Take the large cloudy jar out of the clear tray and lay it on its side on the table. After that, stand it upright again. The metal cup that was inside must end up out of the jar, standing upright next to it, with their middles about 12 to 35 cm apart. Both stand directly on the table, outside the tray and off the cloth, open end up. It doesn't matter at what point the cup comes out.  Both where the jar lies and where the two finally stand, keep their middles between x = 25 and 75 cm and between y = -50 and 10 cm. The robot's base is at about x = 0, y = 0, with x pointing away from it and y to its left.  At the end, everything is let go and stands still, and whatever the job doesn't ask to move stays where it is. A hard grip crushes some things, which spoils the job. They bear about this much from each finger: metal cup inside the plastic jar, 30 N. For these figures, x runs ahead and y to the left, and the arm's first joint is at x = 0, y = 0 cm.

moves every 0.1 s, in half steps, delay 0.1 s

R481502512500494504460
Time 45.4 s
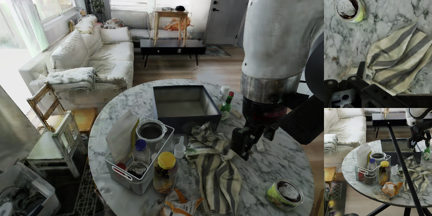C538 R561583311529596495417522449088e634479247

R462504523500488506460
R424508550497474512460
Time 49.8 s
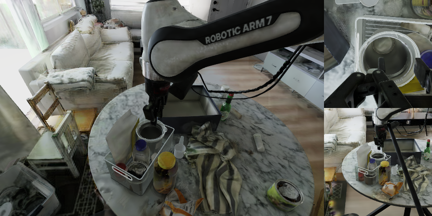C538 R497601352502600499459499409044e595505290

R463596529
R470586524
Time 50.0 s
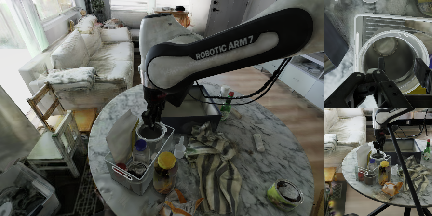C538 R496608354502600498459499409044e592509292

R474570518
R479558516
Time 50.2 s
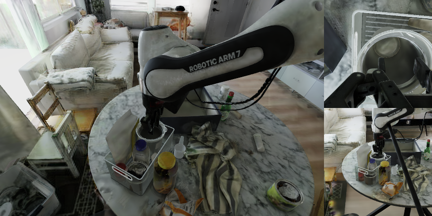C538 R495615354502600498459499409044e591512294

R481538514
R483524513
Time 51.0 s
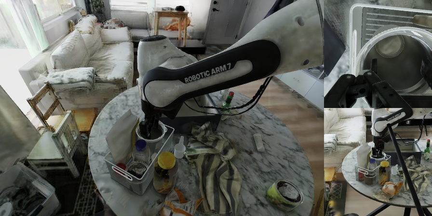C538 R493620356501600499460499409061e589515295

R494506503
R498502502
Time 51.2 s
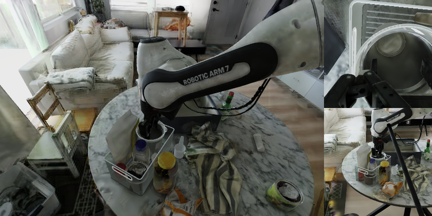C538 R492621356501600499460500409061e588515295

hold
hold
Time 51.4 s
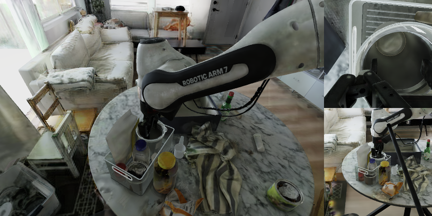C538 R492621356500600500459500409061e588516295

hold
R502514498
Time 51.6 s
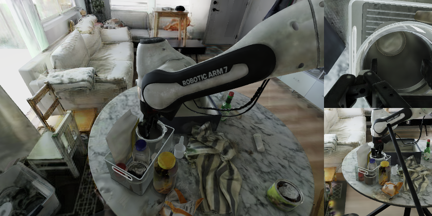C538 R492621356500600500459500409061e588516295

R502532498
R504546498
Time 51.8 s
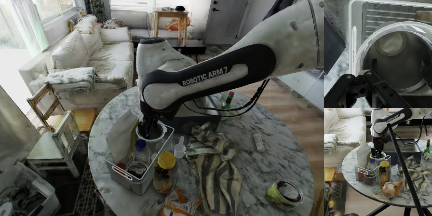C538 R492621356500600500459500409061e588516296

R504560496
R506568495
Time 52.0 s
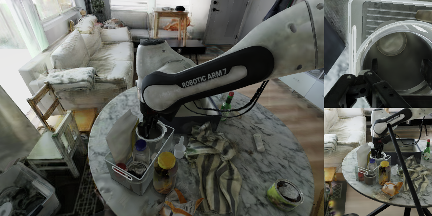C538 R491622357500600500459500409061e588516296

R508578495
R511574493
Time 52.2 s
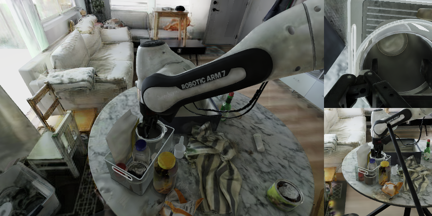C538 R491623357500600501459500409060e588517296

R513570493
R513566493
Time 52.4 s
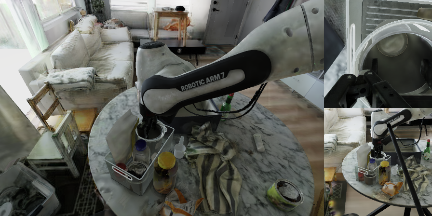C538 R491623357500600501459501409060e587517296

R513566493
R513566493
R513566493
R513566493
R513566493
R513532493498500500500
R512500495500500500500
R512482495
R515464493
R515426493
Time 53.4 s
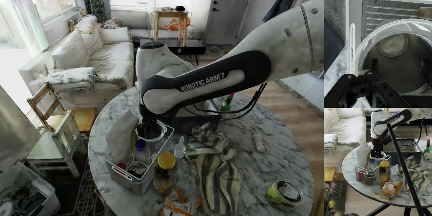C538 R491623357499600501458501409060e588517296

R517388491
R521352488
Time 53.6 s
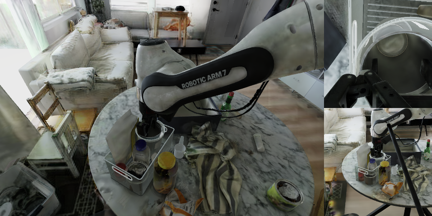C538 R490620358499600502458501409060e588516295

R521330484
R522334480494500498500
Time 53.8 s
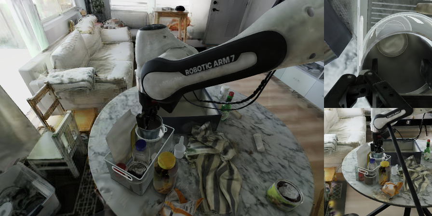C538 R491609359499600504458503409060e590512293

R520350476492498499500
R516388475490498499500
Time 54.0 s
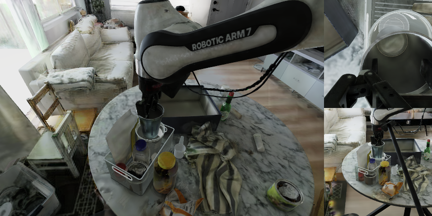C538 R491596359499600505458504409060e592509291

R514422475490498499500
R512458479490496499500
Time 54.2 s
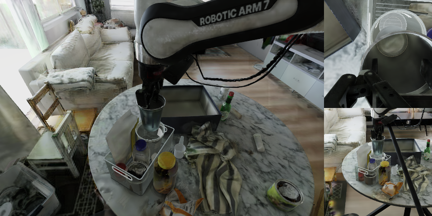C538 R492587359499600505457505410060e593506290

R510482479490496499500
R510494479490496499500
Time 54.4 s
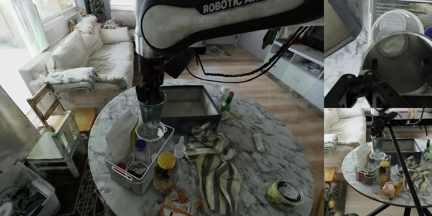C538 R492584359499600506457505410060e593506289

R510496479490496499500
R508496479490496499500
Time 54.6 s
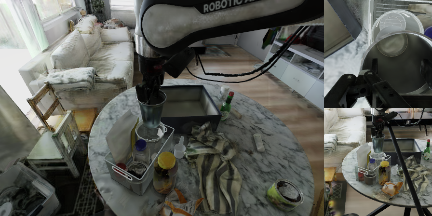C538 R492584358500600505457505410060e593506289

R508496479490496499500
R507494483492496501500
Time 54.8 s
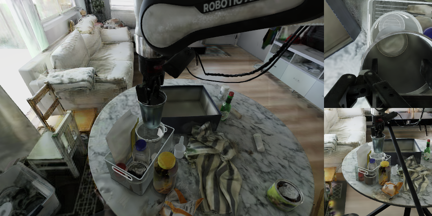C538 R492585358500600504457504410060e593506289

R505492490494496501500
R506494497
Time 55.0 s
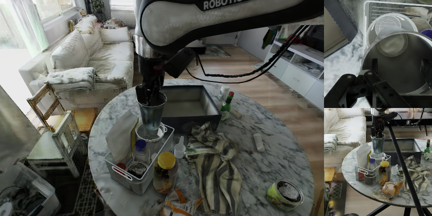C538 R492584356500600502458502409060e593506289

R506494499
R504498498
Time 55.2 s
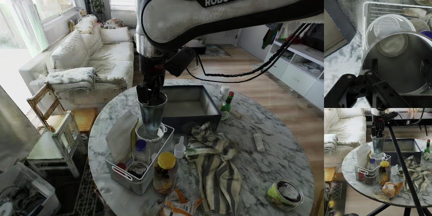C538 R493584356500600501458501409060e594505290

hold
hold
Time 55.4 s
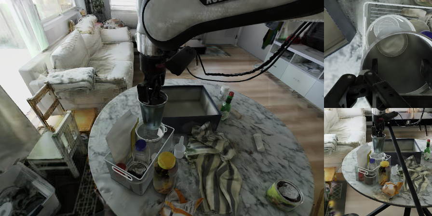C538 R493583356499600501459500409060e594505290

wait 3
R522502506500504500500
R541500511500508500500
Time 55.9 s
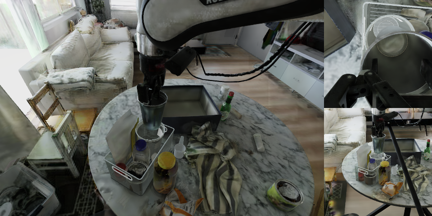C538 R493584356500600501459500409060e594505290

R580500525500514500500
R611498535502520500500
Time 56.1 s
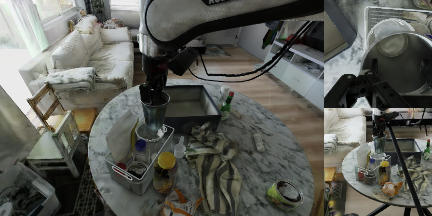C538 R496584356500600500457500410060e596504290

R641498544504526502500
R659498545504530502500
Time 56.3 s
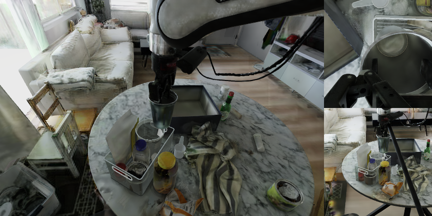C538 R504584360501600499453500412060e600501289

R669498544504532502500
R671498540506532502500
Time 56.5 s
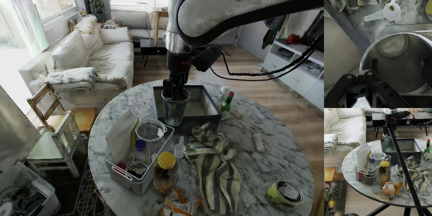C538 R516584364501600499446500416060e605496287

R669500538506532502500
R667504538506530504500
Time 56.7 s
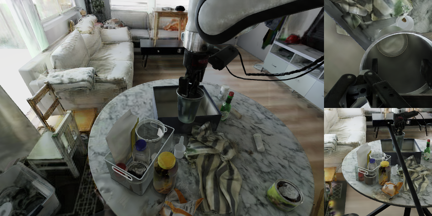C538 R529584368502600499439500420060e611492285

R663514538506530504500
R661522541506530504500
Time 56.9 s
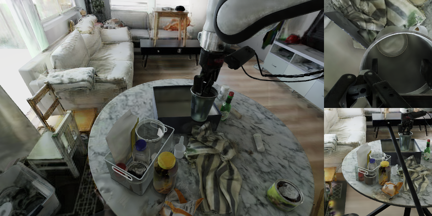C538 R542584371502600499433500426060e616489282

R657532541506530504500
R653540543506528504500
